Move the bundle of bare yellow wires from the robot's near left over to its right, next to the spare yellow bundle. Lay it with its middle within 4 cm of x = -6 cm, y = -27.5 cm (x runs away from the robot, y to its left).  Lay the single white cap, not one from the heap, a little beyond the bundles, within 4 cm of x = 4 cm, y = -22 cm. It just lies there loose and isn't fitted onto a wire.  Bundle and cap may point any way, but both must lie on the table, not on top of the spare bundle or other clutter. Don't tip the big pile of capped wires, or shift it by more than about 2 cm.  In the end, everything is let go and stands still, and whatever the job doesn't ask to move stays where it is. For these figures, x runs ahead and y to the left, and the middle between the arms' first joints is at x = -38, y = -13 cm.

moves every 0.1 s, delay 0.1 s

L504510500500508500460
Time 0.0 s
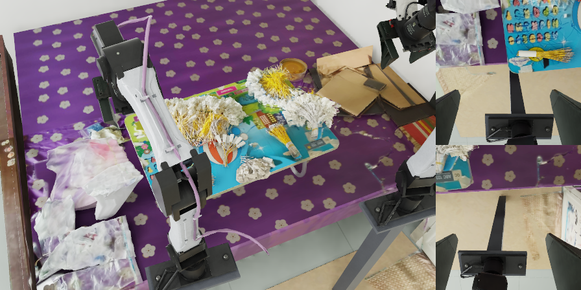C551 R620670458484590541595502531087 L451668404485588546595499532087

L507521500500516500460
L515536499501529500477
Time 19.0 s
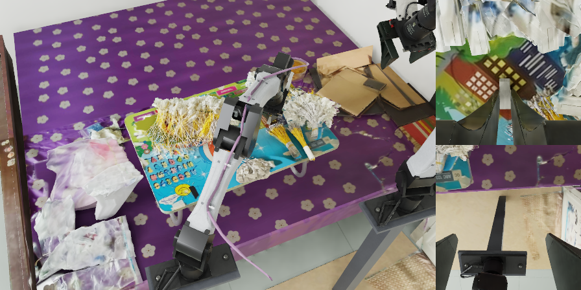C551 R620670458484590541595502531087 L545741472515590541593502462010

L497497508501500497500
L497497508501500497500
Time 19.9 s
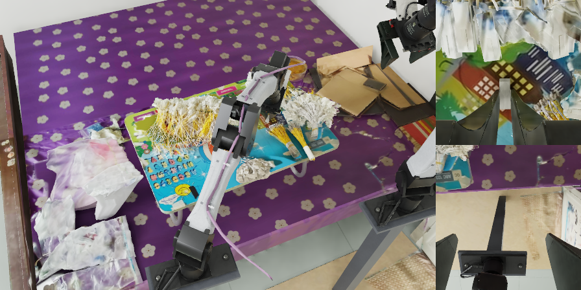C551 R620670458484590541595502531087 L543741474516589542593500463010

L501497501
L501498500
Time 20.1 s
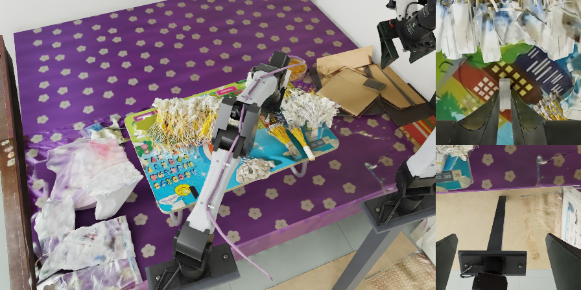C551 R620670458484590541595502531087 L543741474517589542593500463010

L501498500
hold
L501498500
hold
L501498500
L501498500
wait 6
L500499500500500500520
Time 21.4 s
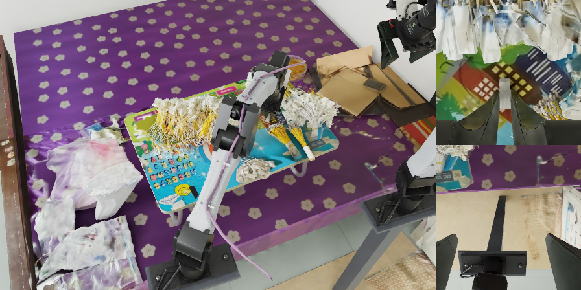C551 R620670458484590541595502531087 L544740474517589542593500463010

L500499500500500500520
L500499500500500500513
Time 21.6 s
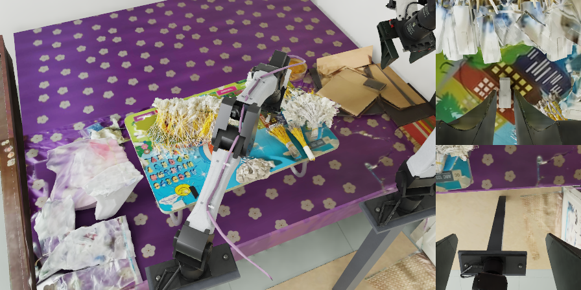C551 R620670458484590541595502531087 L544740474517589542593500463023

hold
hold
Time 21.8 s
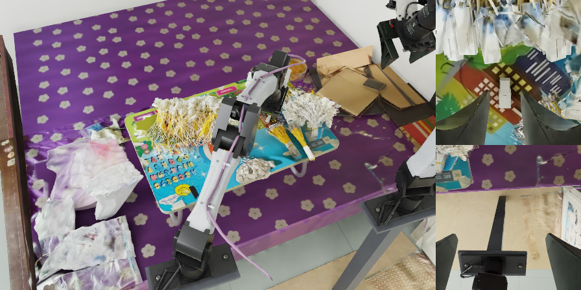C551 R620670458484590541595502531087 L544740474517589542593500463029

hold
L499494498
L499487497
L497470493
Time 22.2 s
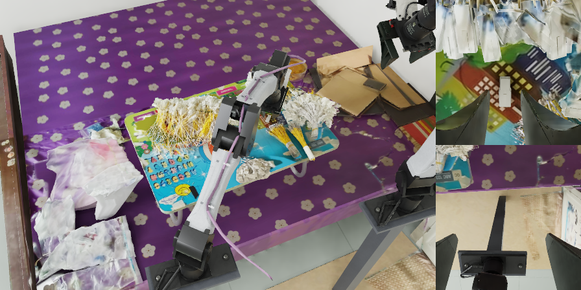C551 R620670458484590541595502531087 L544740474517589542593500463029

L496455490
L493443483503500498500
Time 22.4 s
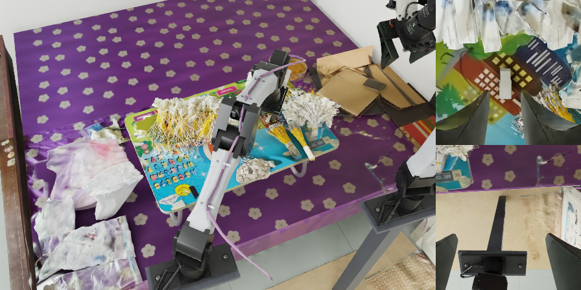C551 R620670458485590541595502531087 L542739471515591538593500463029

L491429480506500497500
L489433476506500497500
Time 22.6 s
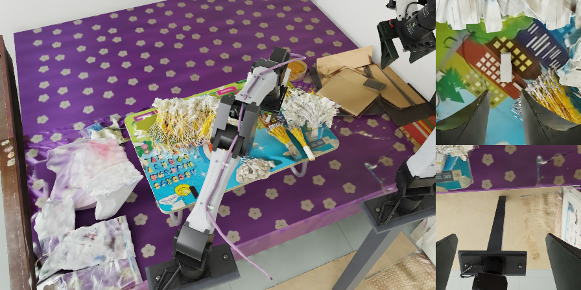C551 R620670458485590541595502531087 L541733469515591538593500463029

L489447475504500498500
L491469478
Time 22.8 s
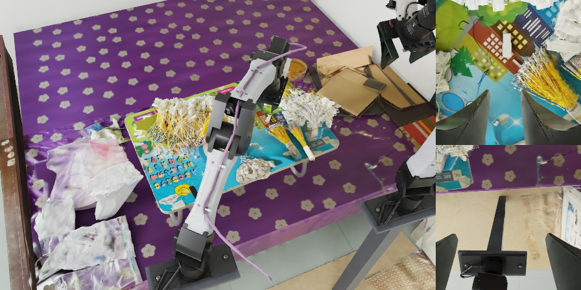C551 R620670458485590541595502531087 L540721466517589542593500463029

L492484481
L494492486
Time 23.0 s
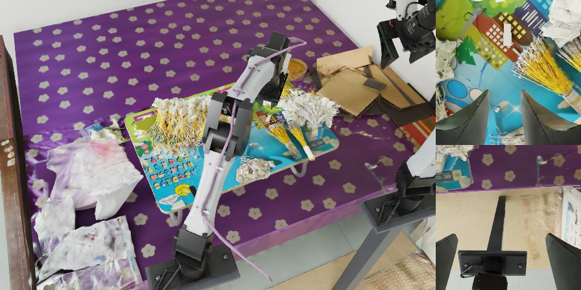C551 R620670458485590541595502531087 L539717464517589543593500463029

L496492490
L497490492
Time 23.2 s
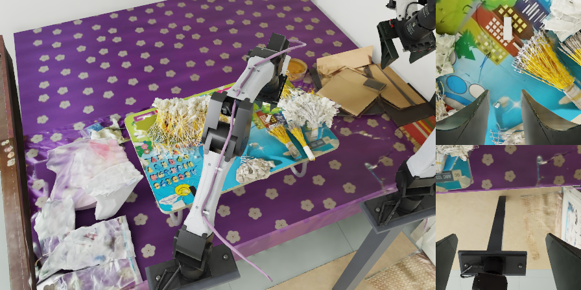C551 R620670458485590541595502531087 L538718462517589542593500463029

L497489493
L497489493
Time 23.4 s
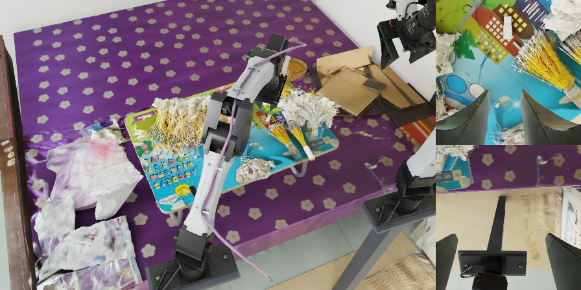C551 R620670458485590541595502531087 L538718462517589542593500463029

L497489494
L498490495
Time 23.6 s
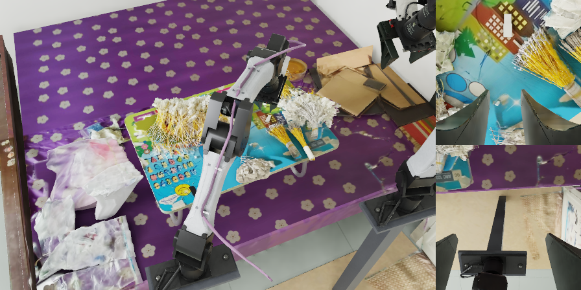C551 R620670458485590541595502531087 L538717462517589542593500463029

L499494497
hold
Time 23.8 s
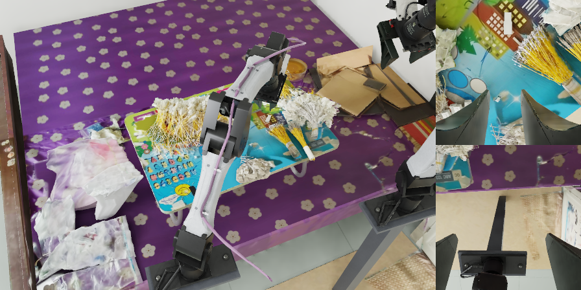C551 R620670458485590541595502531087 L538715461517589543593500463029

L500503499
L500503500
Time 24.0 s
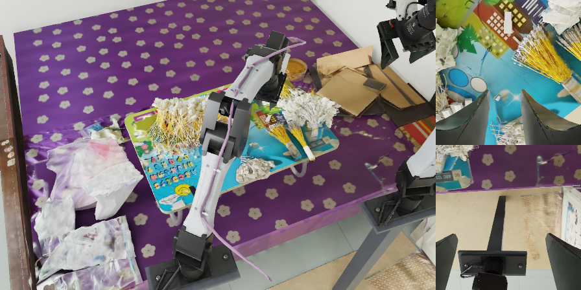C551 R620670458485590541595502531087 L538714461517589543593500463029

hold
hold
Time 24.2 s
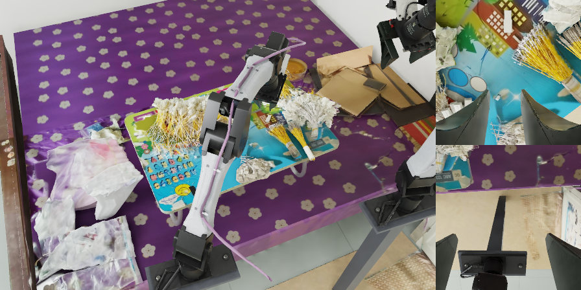C551 R620670458485590541595502531087 L537715460517589542593500463029

hold
hold
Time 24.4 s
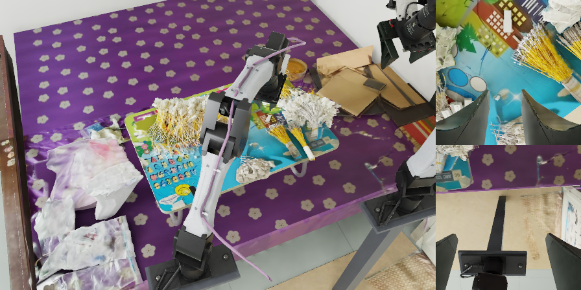C551 R620670458485590541595502531087 L538715460517589542593500462029

hold
hold
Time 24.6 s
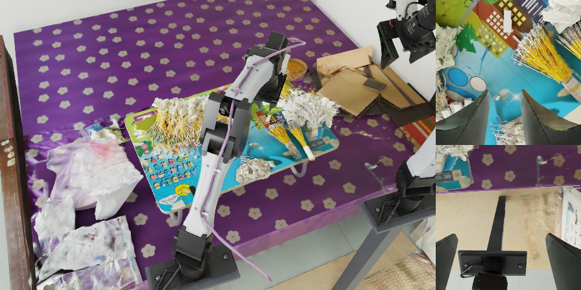C551 R620670458485590541595502531087 L538715460517589542593500462029

hold
hold
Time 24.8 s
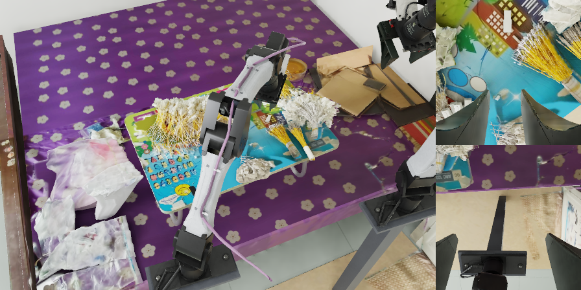C551 R620670458485590541595502531087 L538715460517589542593500462029

hold
hold
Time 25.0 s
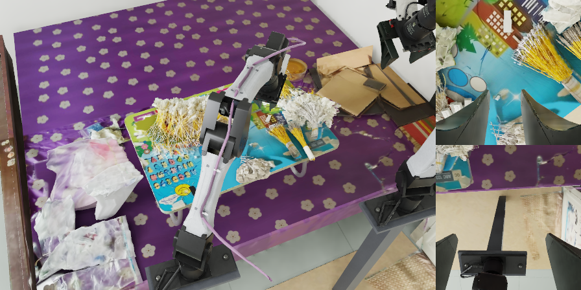C551 R620670458485590541595502531087 L538715460517589542593500462029

hold
hold
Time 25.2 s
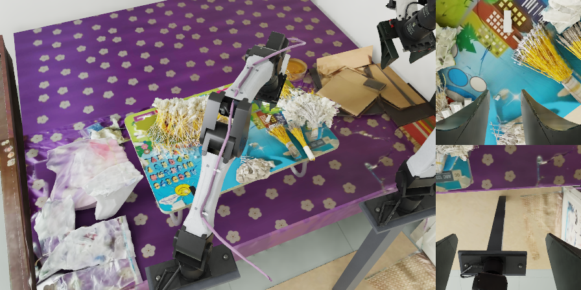C551 R620670458485590541595502531087 L538715460517589542593500462029

done
